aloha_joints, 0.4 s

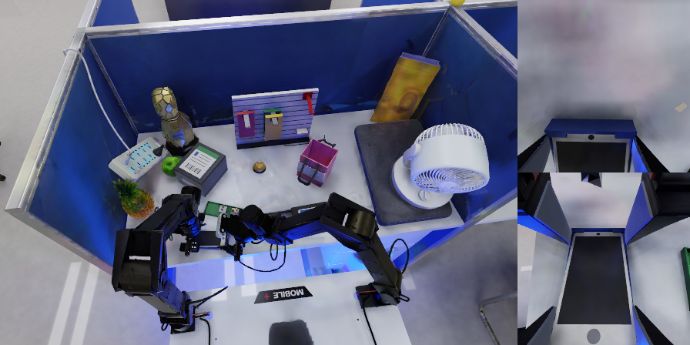R joints 59 124 64 26 -18 -14, 232 180 24, 14 83 -55, 99 -16 1, 58. L joints -9 91 48 -46 -2 -89, 247 266 17, 0 3 -100, 99 -17 0, 64. Camera -131 96 939, 56 -7 -83, -12 -99 0
[-0.163, 1.590, 0.839, -0.800, -0.041, -1.558, 0.72, 1.023, 2.169, 1.114, 0.448, -0.308, -0.237, 0.66]

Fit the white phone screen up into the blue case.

[-0.164, 1.594, 0.839, -0.799, -0.028, -1.555, 0.26, 1.024, 2.170, 1.114, 0.452, -0.307, -0.236, 0.81]
